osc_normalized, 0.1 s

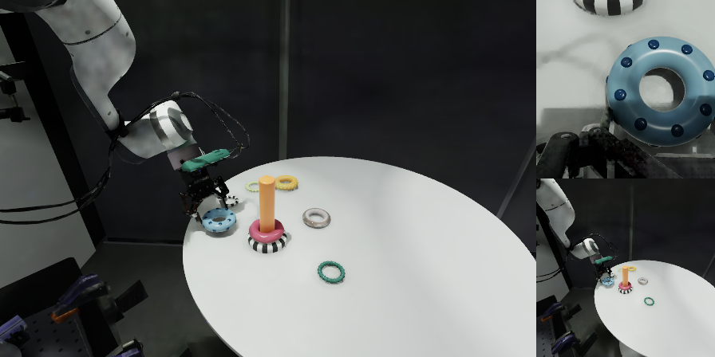R 520 99 22, 2 -50 -86, -100 -5 1, 86. Camera 193 -485 512, 60 64 -49, 72 -69 -2

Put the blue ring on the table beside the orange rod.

[-0.002, -0.001, -0.018, 0.000, 0.000, 0.000, -0.74]
